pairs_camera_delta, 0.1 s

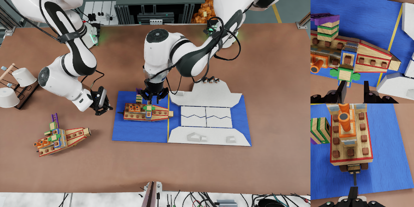R -248 27 826, 43 35 83, -13 94 -32, 0. L -6 -9 753, -3 57 82, 99 -9 10, 30. Camera 936, -2 -33 -94

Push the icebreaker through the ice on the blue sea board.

R: position x=+20 y=+2 z=+7 rotation rx=-1.1 ry=+6.9 rz=-0.4 grip=+1 | L: position x=+50 y=-23 z=-1 rotation rx=+3.9 ry=-12.6 rz=-17.7 grip=-12
